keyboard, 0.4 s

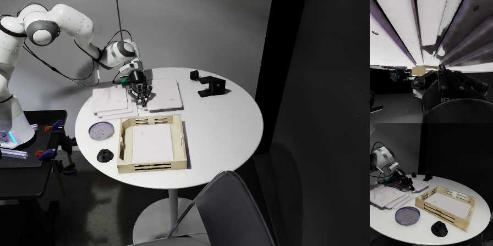R -207 971 1289, 26 59 -76, 95 0 32, 7. Camera 1006, 0 65 76, 100 0 0

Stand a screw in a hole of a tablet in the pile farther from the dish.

> d4 r13 w7 x1
